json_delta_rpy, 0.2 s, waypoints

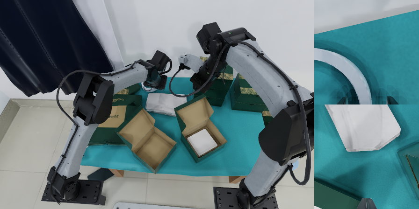R 344 -132 205, 16 25 -95, 83 -55 -1, 0. L 506 23 22, 47 -9 -88, -22 -98 -1, 29. Camera -84 -34 738, 54 6 -84, 6 -100 -4

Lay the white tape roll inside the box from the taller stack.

{"right": {"position": {"x": 0.0, "y": 0.1, "z": 0.0}, "rotation": {"roll": 0.0, "pitch": -0.1, "yaw": -0.1}}, "left": {"position": {"x": -0.1, "y": -0.1, "z": 0.3}, "grip": 0.25}}
